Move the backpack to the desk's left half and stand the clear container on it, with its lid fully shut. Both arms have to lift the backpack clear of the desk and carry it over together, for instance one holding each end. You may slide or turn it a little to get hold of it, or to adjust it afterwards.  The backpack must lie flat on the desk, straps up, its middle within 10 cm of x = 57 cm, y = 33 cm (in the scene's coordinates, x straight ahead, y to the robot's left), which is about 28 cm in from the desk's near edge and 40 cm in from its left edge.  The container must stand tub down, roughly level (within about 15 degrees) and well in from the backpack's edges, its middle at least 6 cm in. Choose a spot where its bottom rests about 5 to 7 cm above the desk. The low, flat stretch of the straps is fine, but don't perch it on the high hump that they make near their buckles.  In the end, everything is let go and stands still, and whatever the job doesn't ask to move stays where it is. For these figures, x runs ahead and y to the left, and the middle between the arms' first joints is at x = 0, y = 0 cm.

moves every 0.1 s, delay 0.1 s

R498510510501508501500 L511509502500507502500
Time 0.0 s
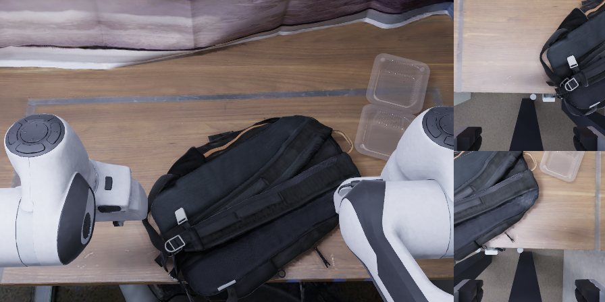C561 R567707336502600501600498505078e569622221 L443708332500600498600500504078e445621218

R497519520502515501500 L522518505500515504500
R496527526503517501500 L530524507500517506500
R496525525503517502500 L527522508500516506500
R496521524503517502500 L524520507500516505500
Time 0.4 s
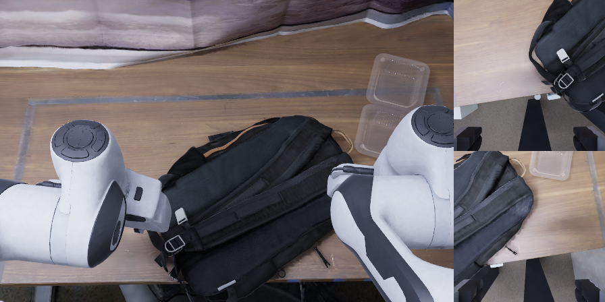C561 R565715343500600504599500484078e568618231 L452716333494600498598506483078e444619224

R496522524503518502500 L525520507500517505500
R496524525503518501500 L526522507500517505500
R496524524503517501500 L527521507500516505500
R496523524503517501500 L526520507500516505500
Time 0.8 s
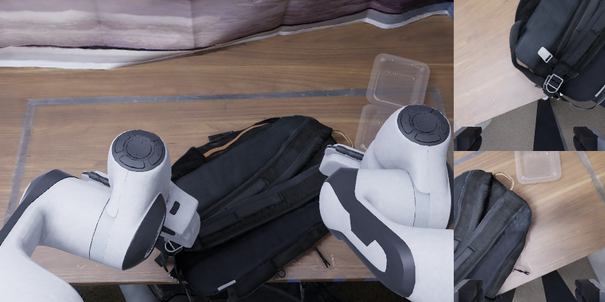C561 R564725353499600509591504458078e566615246 L463724336486599500590513458078e445616234

R496523525503517502500 L526520508500517505500
R497524525503517502500 L527521508500517505500
R497523525503517502500 L527521508500516505500
R496523524502517501500 L526521508500516506500
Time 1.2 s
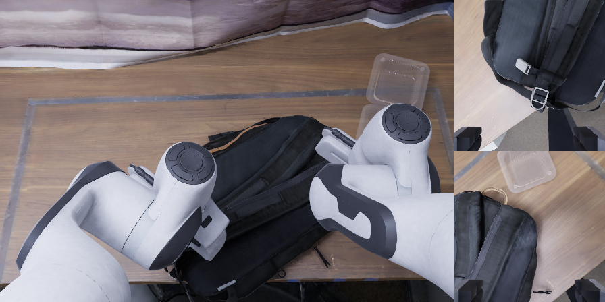C561 R562734362499599513576509436078e566615262 L474733339480598504575518437078e448615246

R496523524502517501500 L526520507500516506500
R498514515502510500500 L516512505500509503500
R499512513502508500500 L514511505500508502500
R499511512502511501500 L513510505500510503500
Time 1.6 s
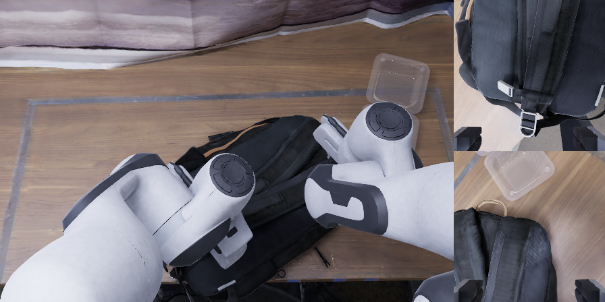C561 R560742370500599516562512422078e568618276 L483740341474596508560522423078e452615258

R497516516502511501500 L519515504500510503500
R499511510501506501500 L511509504500505502500
R500506508501504500500 L507505504501504501500
R499504507501505500500 L507505503500505501500
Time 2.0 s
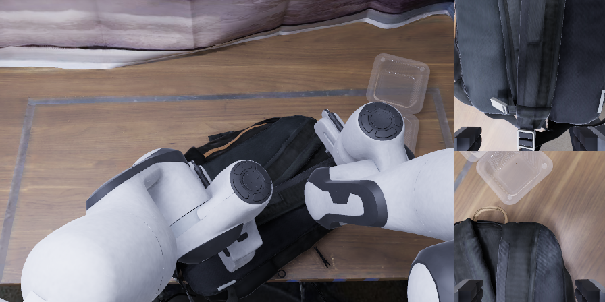C561 R559747375501598518552515416078e569620283 L488744342472595511550524417078e454617264

R499508508501505500500 L510508502500505501500
R499509507500505500500 L508507503500504502500
R500506506500504500500 L506504503500504501500
R499504506501503500500 L506504502500504501500
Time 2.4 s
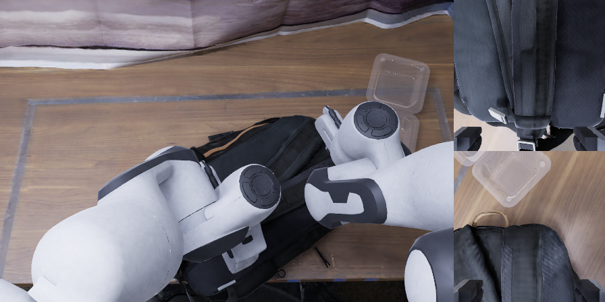C561 R559749377502598519545516412078e569621286 L491746343471595512544525414078e455617268

R500505505501504501500 L506505502500504501500
R500506505501504500500 L507506502500503501500
R500505504 L505503501
R500502502 L502501501
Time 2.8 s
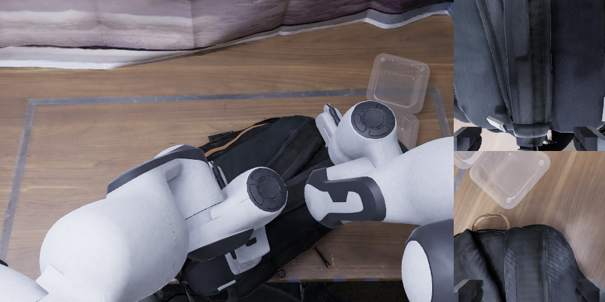C561 R558751379502598520541517410078e569622288 L493748344471595513539525412078e455618270

hold
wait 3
R503512504 L499512502
R506523508 L497524503
R505520507 L498521503
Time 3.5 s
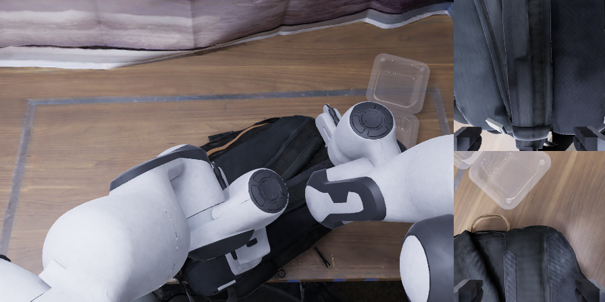C561 R559754380503598520541517410078e569623291 L492750344470594514539525412078e456619272

R503516507 L498516504
R502512505 L498511504
R503515506 L498516502
R503516506 L498516503
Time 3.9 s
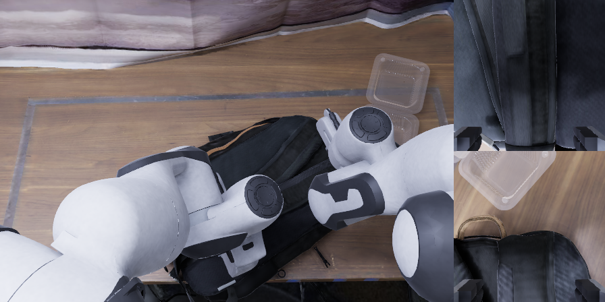C561 R561761382503598520541517410078e569627298 L491758345470594513539525412078e456621279

R502510505 L498510504
R501508503 L498508502
R501505502 L499506501
R501505502 L500505501
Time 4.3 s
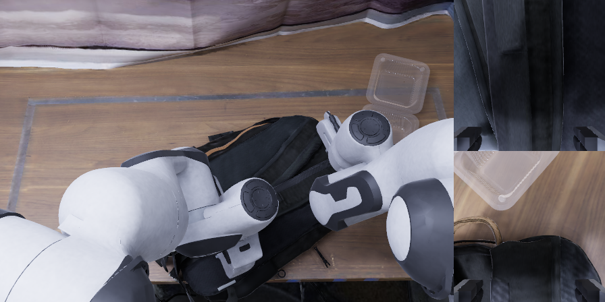C561 R562765383503598520541517410078e569631302 L490762345470594513539525412078e457623284

R501506502 L499506502
R501508503 L499508502
R501508504 L498509502
R501506503 L499506502
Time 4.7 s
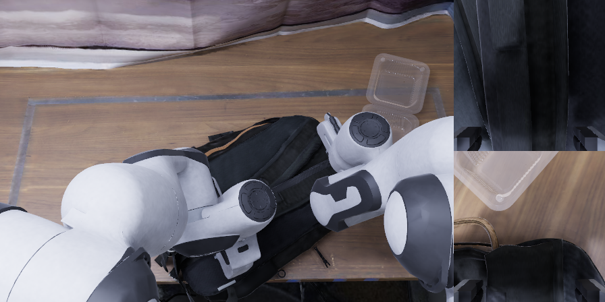C561 R562767384503598520541517410078e569632304 L489764346470594513539525412078e457624286

R500503502500500500468 L500503501500499500468
R500502501500500500468 L501501500500499500468
R500502500500500501482 L501500500500500500482
R500502500500500501483 L501500500500500500483
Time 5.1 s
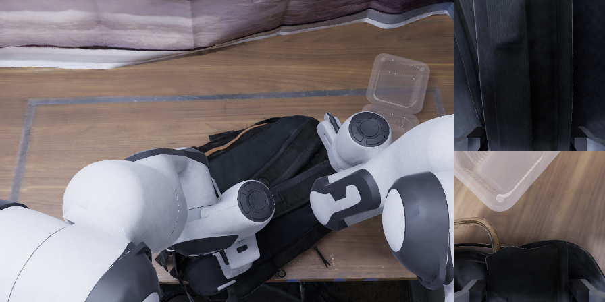C561 R562768385503598520541517410064e569633305 L489765346470594513540525412063e457625287

R500502500500500500483 L501500500500500500483
R500502500500500500483 L501501500500500500483
R500502500
R500502500
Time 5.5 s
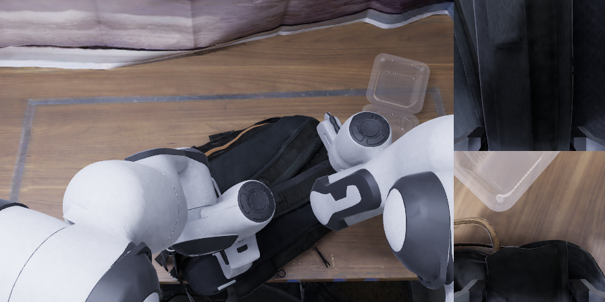C561 R562768385502598520541517410064e569633305 L489765346470594513540525412063e457625287

R500502500
R500502500
R500502500
R500502500
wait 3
R496492499 L497490499
R493483498 L494481499
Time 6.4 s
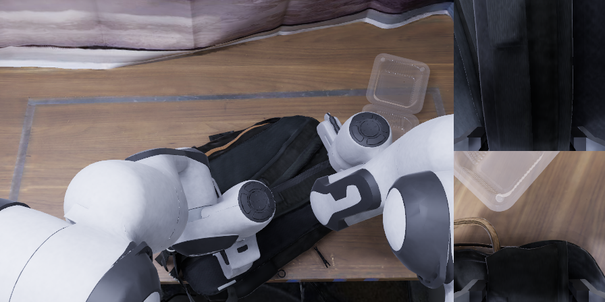C561 R562768385502598520541517410064e569632304 L489765346470594513540525412063e457625286

R490474498 L491473498
R490472498 L491471498
R491476497 L492475498
R491477497 L492476498
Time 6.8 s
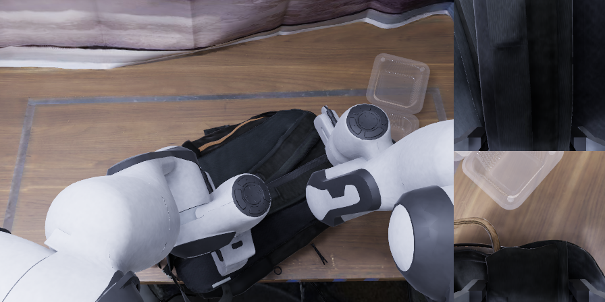C561 R559760384502598520541517410064e569628299 L486756345470594513540525412063e455621278

R494484499 L495484499
R497493499 L498493499
hold
hold
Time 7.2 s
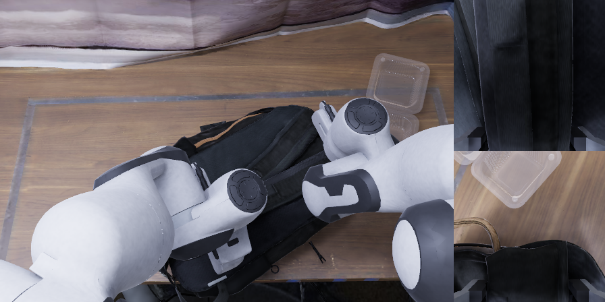C561 R558755383502598520541517410064e568626295 L485752345469594513540525412063e454619272

R499496501 L499497502
R499497500 L499498501
hold
hold
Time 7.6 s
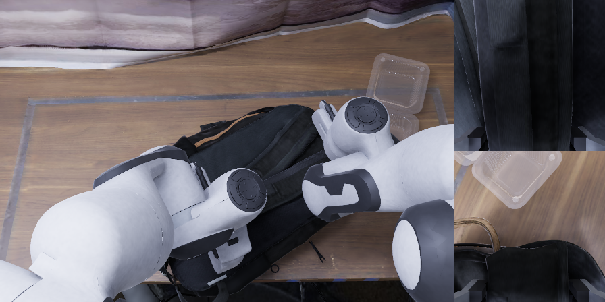C561 R558755384502598520541517410064e568626295 L484752345470594513540525412062e454618272

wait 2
R488498502 L489498502
R476497504 L477497504
R467498511500497500490 L472498502500497499490
R467500516500494500490 L476500499500493499490
R473502516500493500490 L483501498500493500490
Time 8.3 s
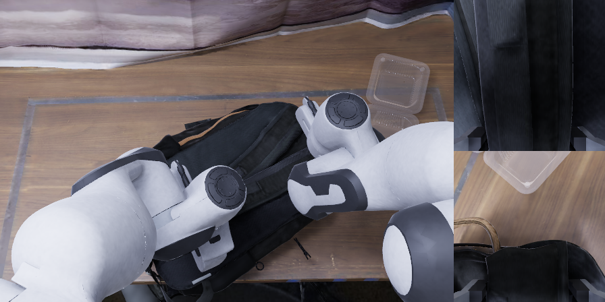C561 R548754386502598520544517412064e565626295 L476751345470594513542525413062e452618269

R472501516500493500490 L483500499500493500490
R469501517500493500490 L481500499500493500490
R467501517500493500490 L480500499500492500490
R468502517500493500490 L481500500500492500490
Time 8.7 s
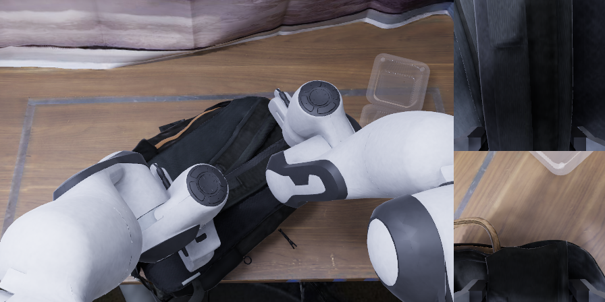C561 R535754392499598520553517417064e562629300 L468751344468594509551525418062e450617268

R469501517500493500490 L483500499500492500490
R468502516500493500490 L482500499500492500490
R480502510500496500490 L489500500500495500490
R480501510500496500490 L489500500500495500490
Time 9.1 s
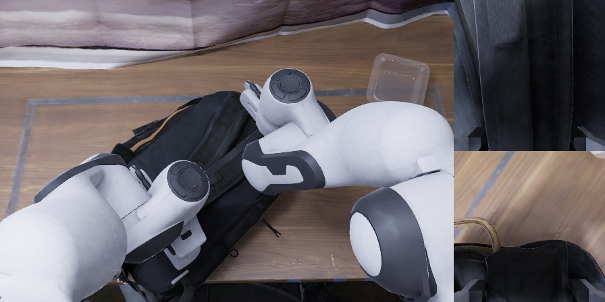C561 R522754398497598520561517423064e559634305 L460751344468594506559525424062e449617267

R476501513500494499490 L487500501500494500490
R465502517500492499490 L480500500500492500490
R477502510499496500490 L487500501500495500490
R481501509500496500490 L490499501500496500490
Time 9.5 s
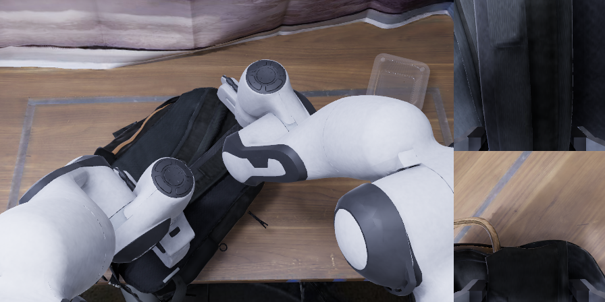C561 R511754403496598520567517428064e556637309 L454751343467594504565525429062e448617267

R477501512500495500490 L489499501500494500490
R465502516499492500490 L482500501500492500490
R476503510499495500490 L487500501500495500490
R480502510500496499490 L490500502500495500490
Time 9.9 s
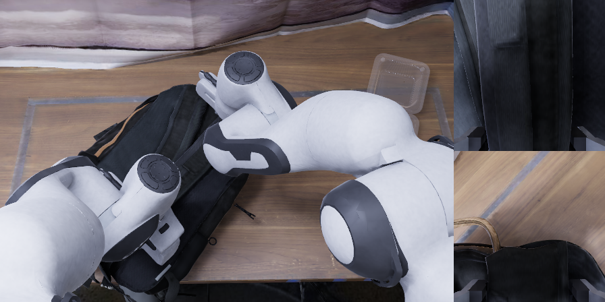C561 R501754407494598519573517434064e552642312 L448751343467594501571525434062e446617267

R476501512500495499490 L488500502500494500490
R465502516500493499490 L482500503500492500490
R476503510499496500490 L487500502500495500490
R480503510500496500490 L490500503500495500490
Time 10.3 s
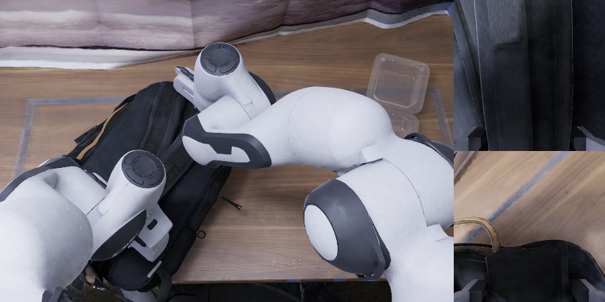C561 R489754411492598519578517440064e548647316 L443751343467594498576525440062e445617267

R475502512500495500490 L489500503500494500490
R465503515500493499490 L482500503499492500490
R476503510500496499490 L487501503499495500490
R479504510500496499490 L489502504500495500490
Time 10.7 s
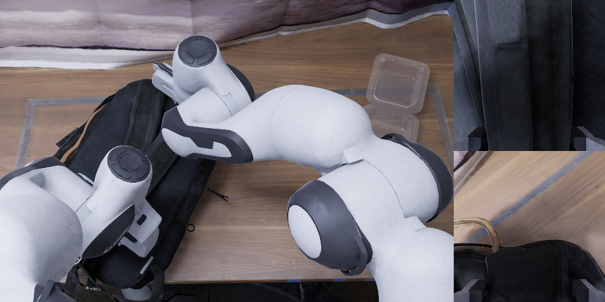C561 R478755415491598518583517446064e544654319 L437751343468595496581525447062e444617268

R474504512500495500490 L488503504500494500490
R465506514500493500490 L482504504500493500490
R468512512500495500490 L482510505500494500490
R476515510500496500490 L486513505500496500490
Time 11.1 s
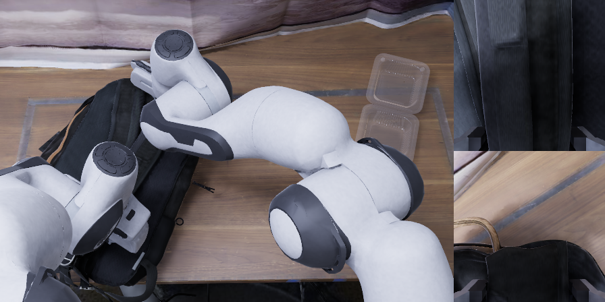C561 R467756419490598517587517453064e538663322 L431753344468595493585525453062e443617270

R482516508 L489514505500497500490
R488515505 L492514504
R493513504 L494513503
R496514502 L497513502
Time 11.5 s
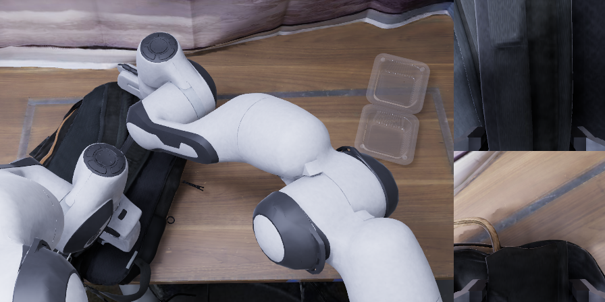C561 R460762421489598516588517456064e534672323 L427758345469595492586525456062e441619276

R496512502 L496511502
R497508502 L497508502
R498508501 L498507501
R499509501 L499508501
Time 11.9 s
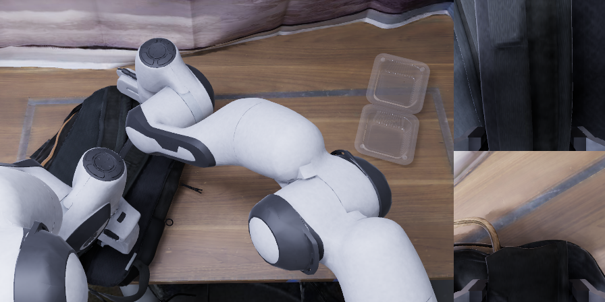C561 R459766421489598516588517456064e533676324 L426762345469595492586525456062e439621281

R499509501 L499508501
R499509501 L499508501
R499506501 L499505501
R499503501501500500515 L499502501500499501516
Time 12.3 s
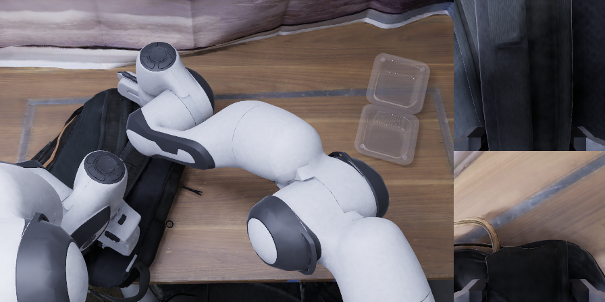C561 R459768421489598516588517456064e532677324 L426765345469595492586525456062e439622283

R499503500500500500515 L499501501500499501516
R499503500500500500514 L499501500500500501514
R502505500 L498503497
R502504500 L498503496
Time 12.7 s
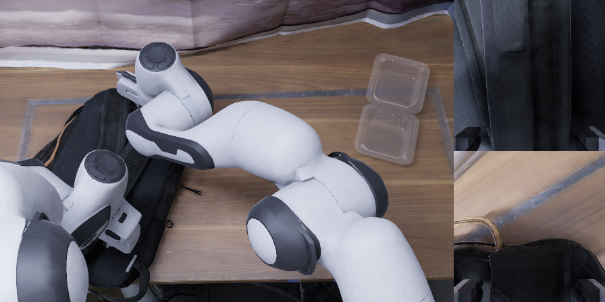C561 R458768421488598516588518456078e532678324 L426765346469595493586525456078e439622283

R502504500 L498503497
R502503500 L498503497
R502503500 L498503497
R502503500 L498503497
R502503500 L498503497
R502503500 L499502498
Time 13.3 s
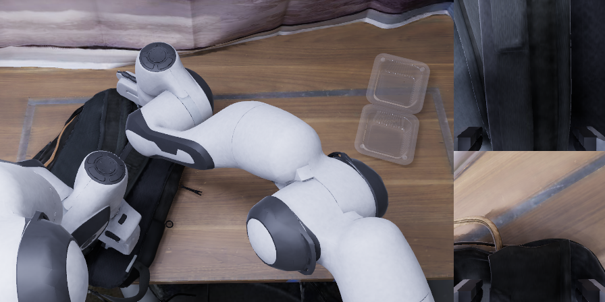C561 R458768421488598516588518456079e532678324 L426765346468595493586525456076e439622284

R502503500
R501503501
R501502501
hold
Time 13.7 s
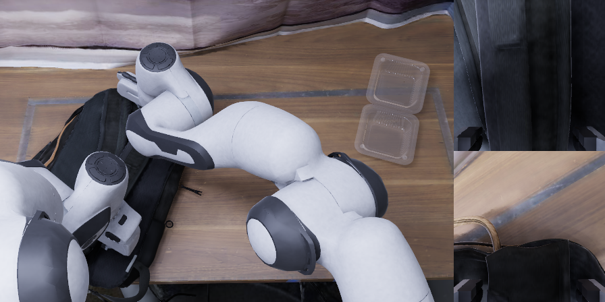C561 R458769421489598516588517456078e532678324 L426765345468594492586526456076e439622284

hold
hold
R503480494 L505483501
R505459487 L511467502
R518459484 L510463506500501498500
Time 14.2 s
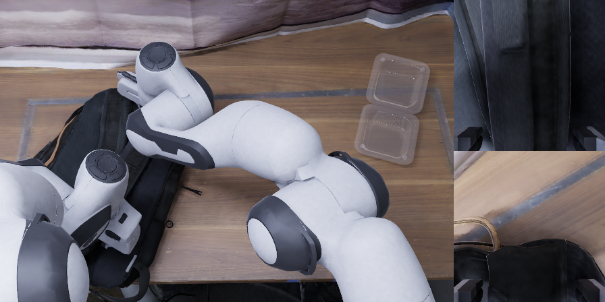C561 R459765420489598516588517456079e533675324 L427762346468594493586526456076e439622282

R530478486501500501500 L504475507501501497500
R534498492 L498487510501501496500
R532499493 L494492515503503495500
R530492491501499501500 L492494518504505493500
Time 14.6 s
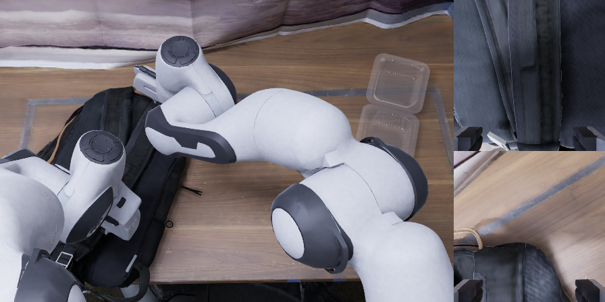C561 R471757417489598518588518456079e541659321 L428752351471596495586524455076e441618273

R533493492 L488499519504505492500
R535498492501499502500 L488500519504504492500
R534497493 L490499521504505492500
R532495492501499502500 L489499521504505492500
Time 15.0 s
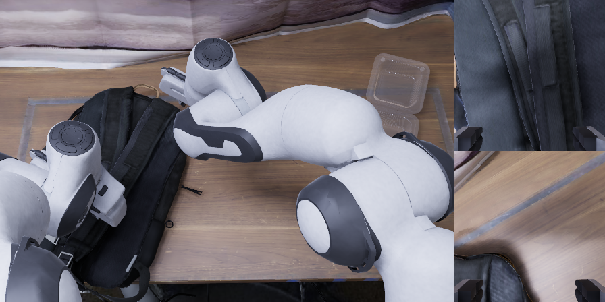C561 R486756415488597519588520457079e548651319 L423750359481598503585518450076e439619276

R532495492 L488500521504505492500
R533497492501499502500 L489500522504505492500
R533497493 L490499521505505492500
R533497493502499502500 L489499521505505493500
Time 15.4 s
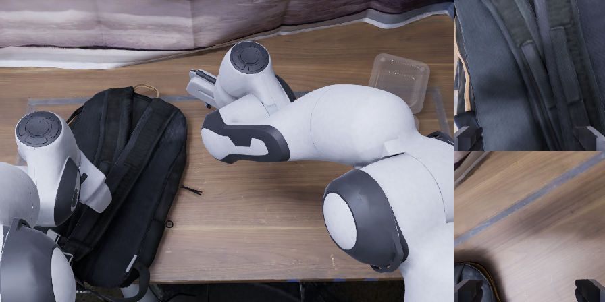C561 R500755413486597520588521458079e555646316 L418750367491599511582513445076e436621280

R532497493 L489499520504504493500
R532498492501499502500 L489499522504504492500
R533498493 L489499522505505492500
R533498494501499502500 L488499521505505492500
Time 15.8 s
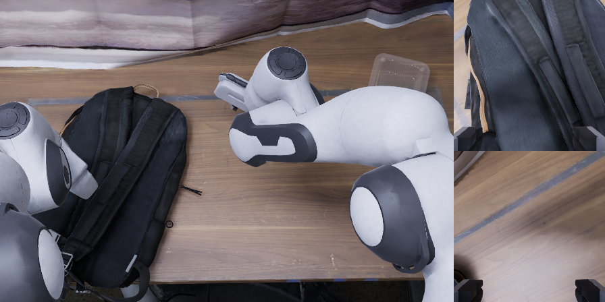C561 R515755412484596521588524460079e563642314 L413750376502598518580509440076e432624284

R532498493502499502500 L489499521504505492500
R532499492502499502493 L489499522504505492500
R533499492502499502493 L489500521504505492500
R532499494502499502500 L489501521505505492500
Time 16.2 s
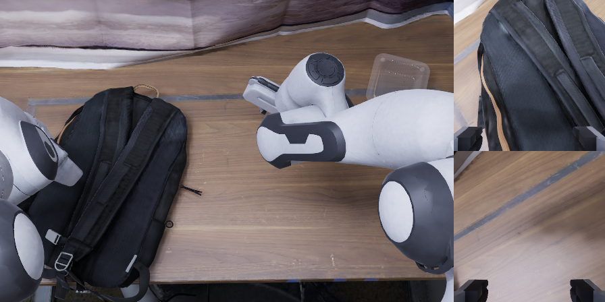C561 R530755410482596523588526461069e571639312 L408750385513596523576505435076e426627289

R532500494502499502496 L489501521505505492500
R532500493501498502500 L489501521505505492500
R532500493502498502500 L489502521505505492500
R533500494502499502500 L490502520505505493487
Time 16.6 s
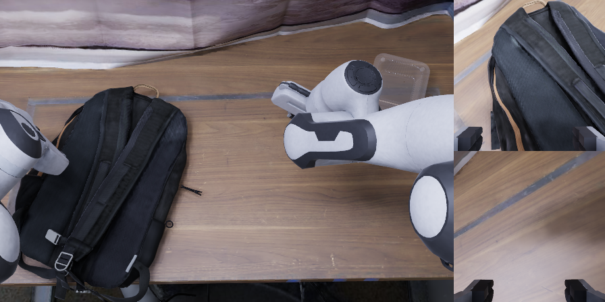C561 R545756409479595525588529463062e579638310 L403751393525593528571502430076e418632292

R532501493502499502500 L490502519505505493487
R531501494502499502500 L491502518505504492500
R532502495502499502492 L491502518505504492494
R531503495502499502492 L490503518505505492488
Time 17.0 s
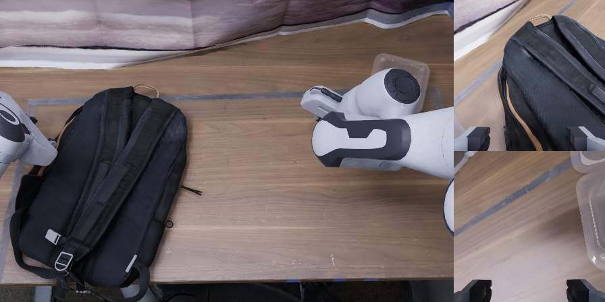C561 R560757407477593527588532465060e589638308 L398752400536588532567500425059e410638295

R531502495502499503500 L491502518505505492500
R531501495502499503496 L490503519505505492494
R532501494502498502495 L490504518505505493487
R532502494 L490504518505505493500
